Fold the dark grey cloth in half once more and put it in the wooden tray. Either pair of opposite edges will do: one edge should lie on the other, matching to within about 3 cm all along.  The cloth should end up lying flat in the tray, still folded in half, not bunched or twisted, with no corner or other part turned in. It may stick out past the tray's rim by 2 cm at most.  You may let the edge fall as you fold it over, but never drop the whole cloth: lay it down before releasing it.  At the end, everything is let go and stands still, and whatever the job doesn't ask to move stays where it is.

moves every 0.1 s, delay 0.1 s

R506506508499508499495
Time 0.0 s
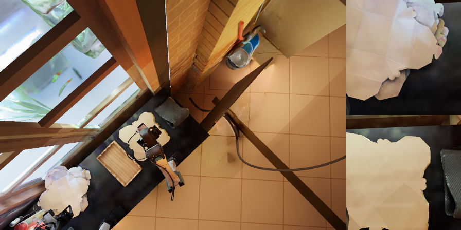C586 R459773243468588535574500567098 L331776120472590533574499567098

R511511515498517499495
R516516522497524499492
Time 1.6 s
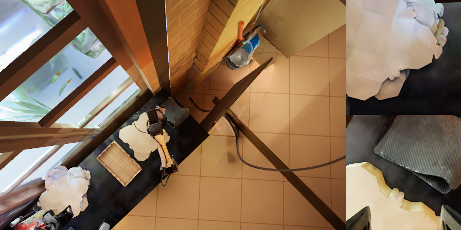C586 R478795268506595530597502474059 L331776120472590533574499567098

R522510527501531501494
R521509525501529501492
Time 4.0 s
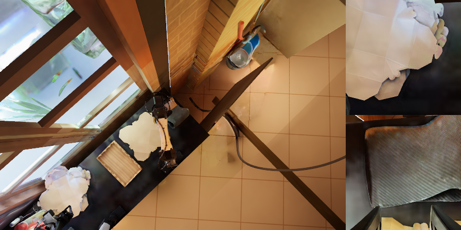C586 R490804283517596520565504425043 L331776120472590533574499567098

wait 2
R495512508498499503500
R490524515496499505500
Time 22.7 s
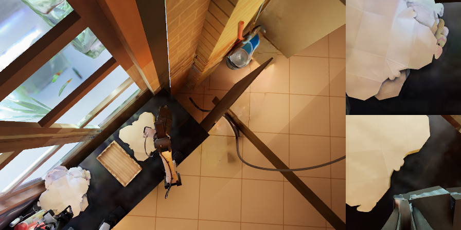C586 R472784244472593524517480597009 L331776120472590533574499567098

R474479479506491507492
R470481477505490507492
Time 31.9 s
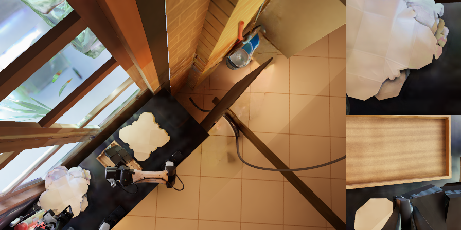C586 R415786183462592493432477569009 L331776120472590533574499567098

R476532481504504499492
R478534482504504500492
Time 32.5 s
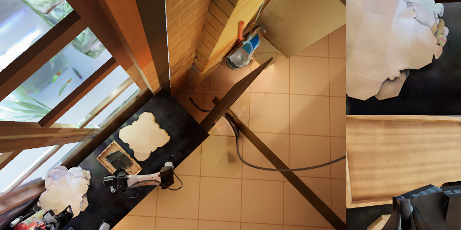C586 R412801172469595496429480568009 L331776120472590533574499567098

R482537481503505499492
R483542479502505497492
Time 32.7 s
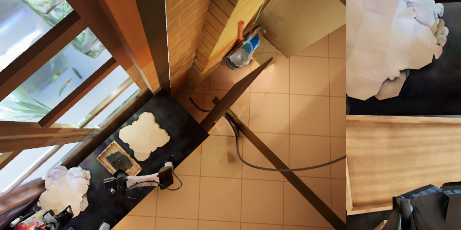C586 R411804170469595497430480568009 L331776120472590533574499567098

R484543480502506497492
R483541481502506498492
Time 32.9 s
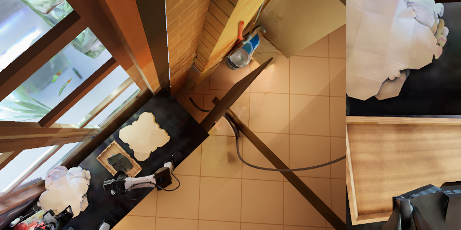C586 R410812165474597497429483568009 L331776120472590533574499567098

R484542481502505498492
R486544482502505497492
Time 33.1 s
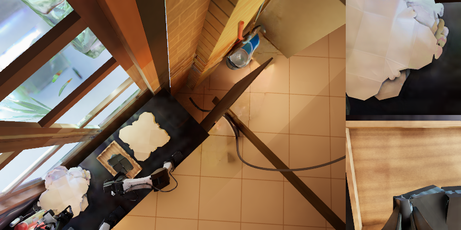C586 R409818162476597498429484569009 L331776120472590533574499567098

R489535488502505497492
R491535490501505497492
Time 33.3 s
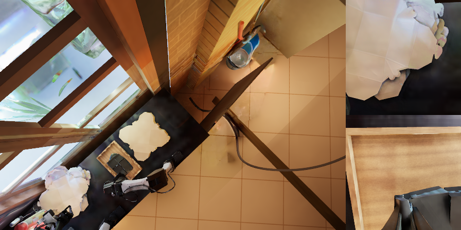C586 R409822159478598498429485569009 L331776120472590533574499567098

R492536490501505497492
R493536490501504497492
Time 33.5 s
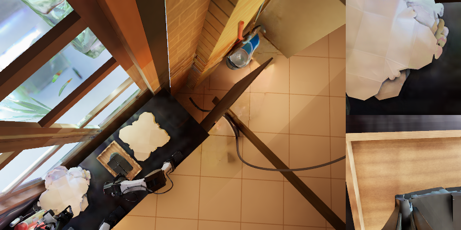C586 R408827157480598498429487570009 L331776120472590533574499567098

R495535490500503496492
R495527493500503498492
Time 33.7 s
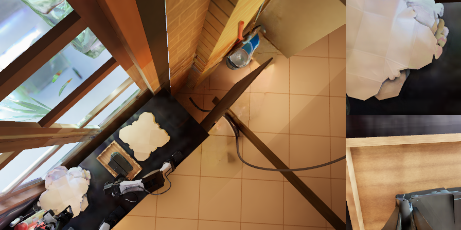C586 R407832155483598499430489570009 L331776120472590533574499567098

R495522495500503499492
R496518496
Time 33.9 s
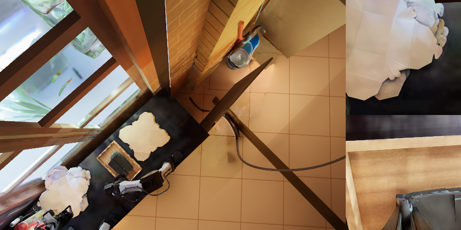C586 R407835155483599499430489571009 L331776120472590533574499567098

R498517496
R498515497
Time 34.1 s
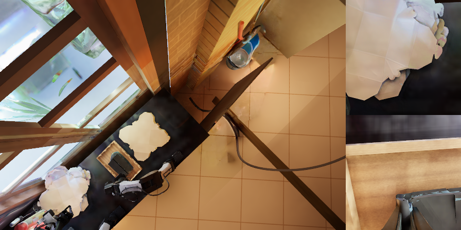C586 R407836155483599499430489571009 L331776120472590533574499567098

R499514498
R499513498
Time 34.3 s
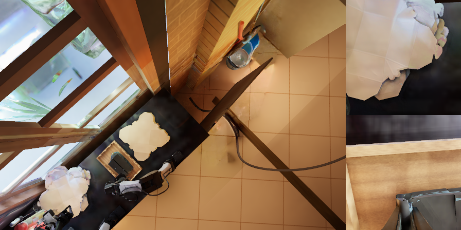C586 R407837154483598499431489571009 L331776120472590533574499567098

R499512498
R499511498500501498514
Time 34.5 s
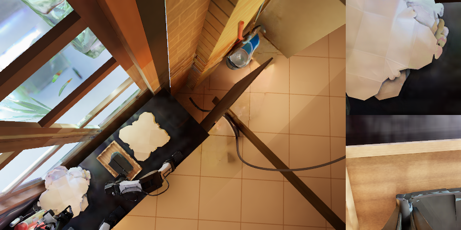C586 R407837154483598499431489571009 L331776120472590533574499567098

R499511498500501498510
R500507498500501498521
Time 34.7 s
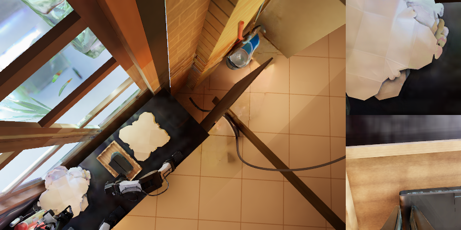C586 R406838154483599499431489571011 L331776120472590533574499567098

R500502498500501499512
R501487498500501501513
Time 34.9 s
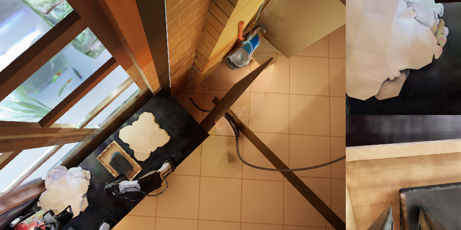C586 R407840154484599499431490572028 L331776120472590533574499567098

R502475498500500503507
R504461498501500506505
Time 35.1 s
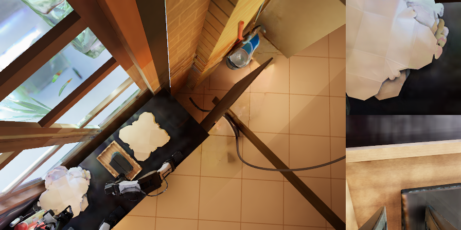C586 R407840154484599499431490572034 L331776120472590533574499567098

R504446499501500509500
R505432501502501512500
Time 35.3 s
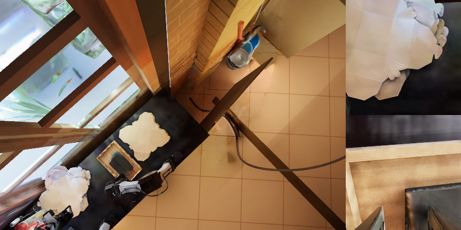C586 R407839153484599499431490572038 L331776120472590533574499567098

R506426504502502514500
R509423507503503515500
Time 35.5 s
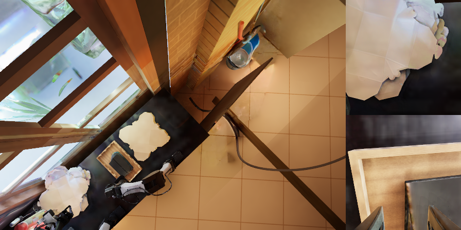C586 R408829152478597498431486571039 L331776120472590533574499567098

R513423509504504515500
R511443509504504511500
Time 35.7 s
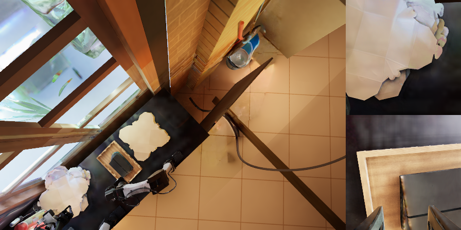C586 R408821151472596498433482572039 L331776120472590533574499567098

R508463509503503507500
R505481509503503502500
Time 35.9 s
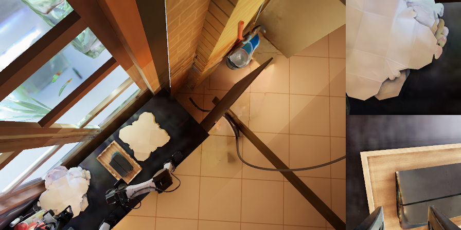C586 R410811151465594499435476572039 L331776120472590533574499567098

R504487509503502501500
R502487507503502502500
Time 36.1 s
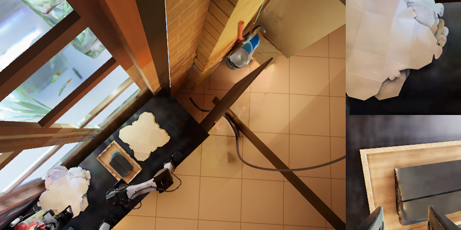C586 R411810152465594500435476572039 L331776120472590533574499567098

R501486506502502503500
R500487505501501503500
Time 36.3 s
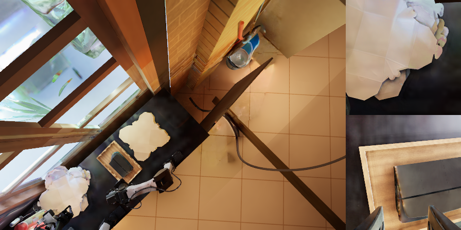C586 R411810153466594502436475572039 L331776120472590533574499567098

R500489503
R500491502
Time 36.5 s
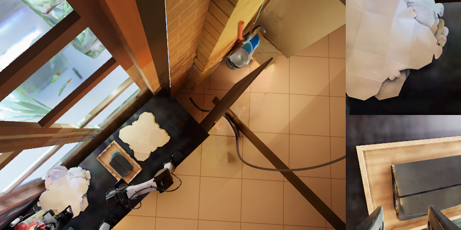C586 R411809153465594503436474573039 L331776120472590533574499567098

R500494501
R500497501
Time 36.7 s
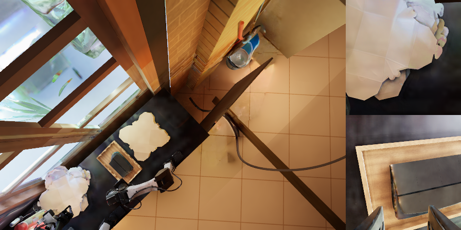C586 R411807153464593503437474573039 L331776120472590533574499567098

hold
hold
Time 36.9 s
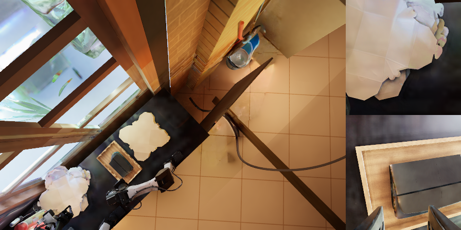C586 R411807154463593502437473573039 L331776120472590533574499567098

hold
hold
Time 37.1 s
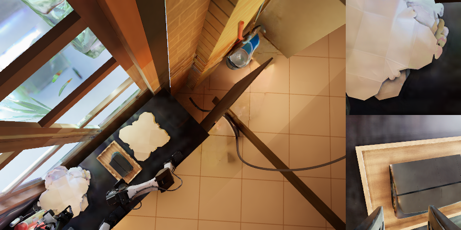C586 R411807154464593502437473573039 L331776120472590533574499567098

hold
hold
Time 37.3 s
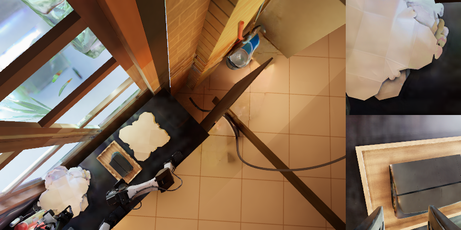C586 R411807154464593502437473573039 L331776120472590533574499567098

hold
hold
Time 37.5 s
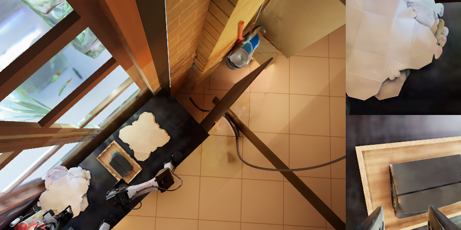C586 R411807154464593502437473573039 L331776120472590533574499567098

hold
hold
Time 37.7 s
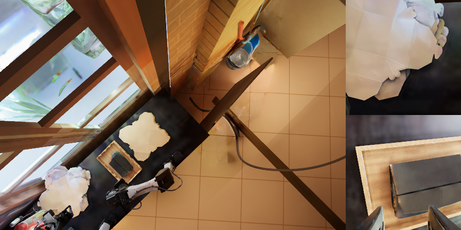C586 R411807154464593502437473573039 L331776120472590533574499567098

hold
hold
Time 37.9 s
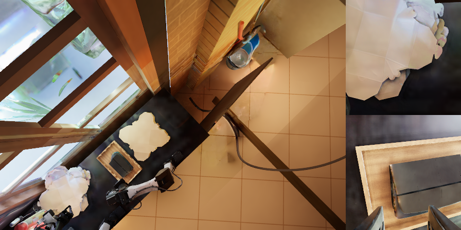C586 R411807154464593502437473573039 L331776120472590533574499567098

done
